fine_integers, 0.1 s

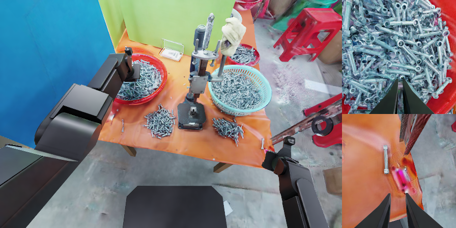R 373 -387 38, 47 -22 -85, -38 -93 3, 22. L 718 196 129, 36 -10 -93, -4 -100 9, 6. Base. Camera 217 24 674, 50 0 -87, 0 -100 0
37251,-38721,3774,28477,-5436,7939,2159,71823,19628,12919,29969,-289,5538,609,0,0,0

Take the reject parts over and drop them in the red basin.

38783,-39046,4647,27477,-4434,8951,2188,71810,19629,12901,29967,-267,5518,0,-29,-1,3
